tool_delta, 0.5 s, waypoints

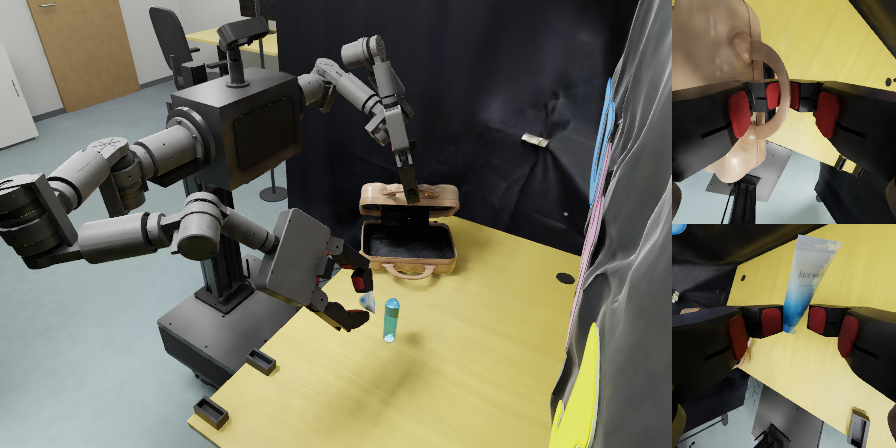R 74 737 776, 69 69 22, -27 53 -80, 8. L 233 711 1157, 27 92 -28, -14 -25 -96, 3. Camera 978, 0 56 83, 100 0 0

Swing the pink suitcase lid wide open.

R499506500499500500492 L498471471488486498501
